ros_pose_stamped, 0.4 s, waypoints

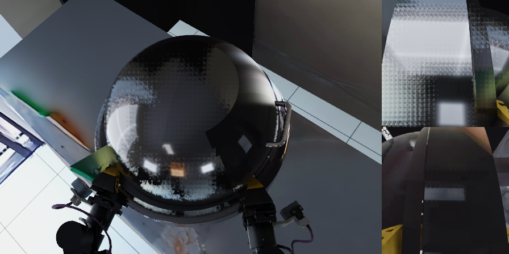R 479 148 238, 87 49 0, 0 1 -100, 68. L 384 461 238, 100 7 -1, 1 1 100, 68. Camera 276 107 995, 35 29 -89, 41 -90 -13
right_pose: {position: {x: 0.4791, y: 0.1483, z: 0.2381}, orientation: {x: -0.608, y: 0.358, z: -0.355, w: 0.614}}
right_gripper: {position: 0.0680}
left_pose: {position: {x: 0.3838, y: 0.4607, z: 0.2382}, orientation: {x: 0.484, y: 0.522, z: 0.510, w: 0.482}}
left_gripper: {position: 0.0682}

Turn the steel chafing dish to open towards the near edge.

right_pose: {position: {x: 0.4683, y: 0.1478, z: 0.2381}, orientation: {x: -0.588, y: 0.389, z: -0.387, w: 0.594}}
right_gripper: {position: 0.0268}
left_pose: {position: {x: 0.3939, y: 0.4674, z: 0.2342}, orientation: {x: 0.509, y: 0.502, z: 0.480, w: 0.508}}
left_gripper: {position: 0.0270}
